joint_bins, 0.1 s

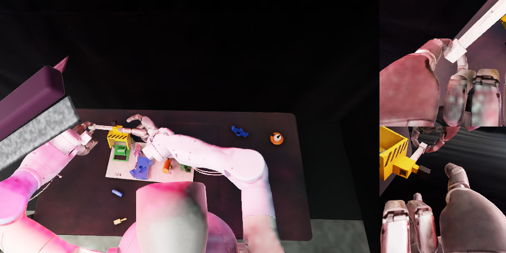R joints 90 -5 -16 70 -4 -34 -14, 524 215 202, 7 95 -31, -74 26 62, 67, tips -60 -50 201, -58 -131 203, -28 -74 101, -8 -76 93, 11 -84 84. L joints 117 -57 -54 80 71 -30 -19, 559 376 145, 83 -45 -34, -35 5 -93, 16, tips -45 83 192, -44 108 192, -28 79 96, -7 80 91, 12 87 82. Camera 74 -35 1201, 41 -1 -91, -3 -100 0

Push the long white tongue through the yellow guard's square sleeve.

128 128 128 128 128 128 128 189 128 128 128 128 128 128 128 128 128 128 128 128 128 128 128 128 128 128 129 128 127 129 0 128 128 128 128 128 128 128 128 128 128 128 128 128 128 128
